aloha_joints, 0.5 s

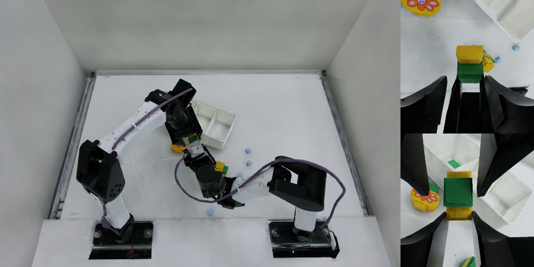R joints 71 106 43 54 54 -12, 270 47 130, 95 29 -9, 30 -90 32, 30. L joints -34 99 90 -63 2 -53, 289 72 167, 23 -21 -95, 29 -91 28, 54. Camera -173 42 969, 52 -1 -86, -1 -100 0
[-0.589, 1.735, 1.568, -1.091, 0.041, -0.923, 0.57, 1.245, 1.844, 0.754, 0.945, 0.945, -0.211, 0.31]

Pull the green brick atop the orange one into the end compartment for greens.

[-0.596, 1.741, 1.532, -1.016, 0.029, -0.930, 0.58, 1.245, 1.844, 0.754, 0.945, 0.945, -0.211, 0.00]
